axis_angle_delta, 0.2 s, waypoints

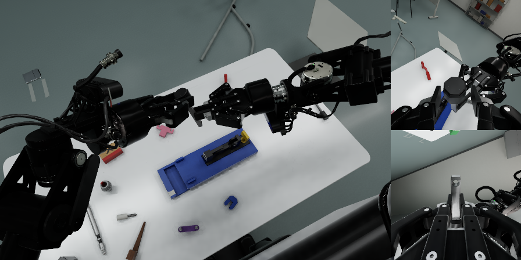R 398 24 335, 27 95 -18, -91 31 29, 14. L 417 57 386, 25 -87 -41, -78 -44 45, 48. Camera 136 167 847, 40 -20 -89, -45 -89 0

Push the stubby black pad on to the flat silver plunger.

right position: 0.0 0.0 0.0; rotation: 0.43 0.02 -0.90 0.1; gripper: 0.0
left position: 0.0 0.0 -0.1; rotation: 0.73 0.32 -0.61 0.4; gripper: 4.8
